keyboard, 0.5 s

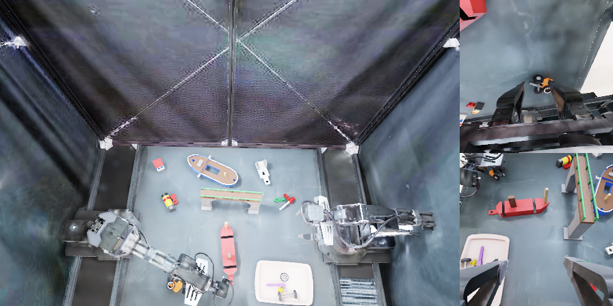R 254 992 219, -66 76 2, 2 -1 100, 65. L -135 1205 56, -25 97 5, -24 -1 -97, 52. Camera 1251, 1 90 44, 100 -1 0

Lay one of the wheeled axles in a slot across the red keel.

L> a1 f3 s1
